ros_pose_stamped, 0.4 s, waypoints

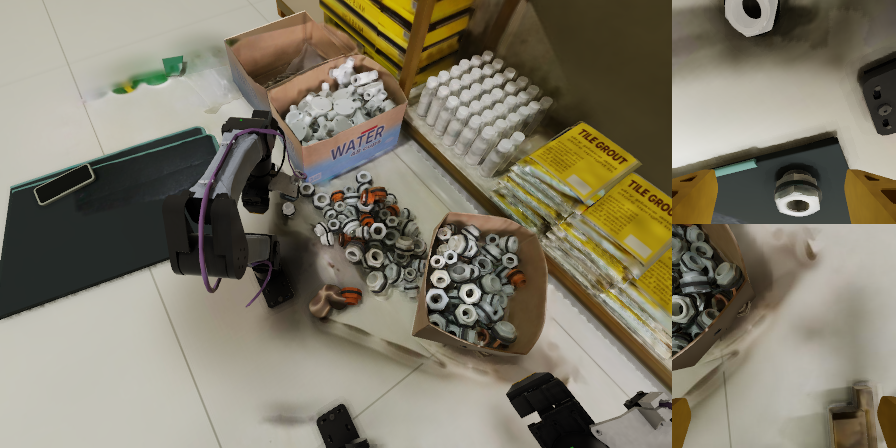R 271 -273 316, 47 0 -88, 1 -100 1, 93. L 60 383 118, -14 13 -98, -49 -87 -4, 59. Camera 33 -87 784, 22 41 -89, 89 -46 1
right_pose: {position: {x: 0.2705, y: -0.2733, z: 0.3164}, orientation: {x: 0.970, y: 0.007, z: 0.243, w: 0.004}}
right_gripper: {position: 0.0930}
left_pose: {position: {x: 0.0596, y: 0.3834, z: 0.1177}, orientation: {x: -0.964, y: 0.249, z: 0.084, w: 0.044}}
left_gripper: {position: 0.0590}

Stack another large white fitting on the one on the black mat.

right_pose: {position: {x: 0.2704, y: -0.2733, z: 0.3164}, orientation: {x: 0.970, y: 0.007, z: 0.243, w: 0.004}}
left_pose: {position: {x: 0.1140, y: 0.3440, z: 0.1211}, orientation: {x: -0.950, y: 0.308, z: 0.035, w: 0.036}}
left_gripper: {position: 0.0541}
